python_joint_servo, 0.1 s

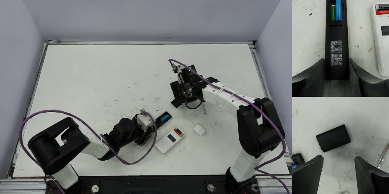R joints 24 101 66 -24 4 3, 370 -146 58, 50 15 -85, 34 -94 3, 52. L joints -51 95 22 47 1 0, 238 17 19, 56 -70 -45, -78 -62 0, 40. Camera -153 26 947, 51 0 -86, -1 -100 0
right.servo_j([0.421, 1.767, 1.157, -0.426, 0.073, 0.049])
right.gripper.move(0.052)
left.servo_j([-0.883, 1.666, 0.383, 0.812, 0.019, -0.001])
left.gripper.move(0.040)

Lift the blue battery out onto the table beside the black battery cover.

right.servo_j([0.527, 1.873, 1.371, -0.723, 0.042, 0.016])
right.gripper.move(0.053)
left.servo_j([-0.885, 1.677, 0.367, 0.739, 0.013, -0.002])
left.gripper.move(0.020)
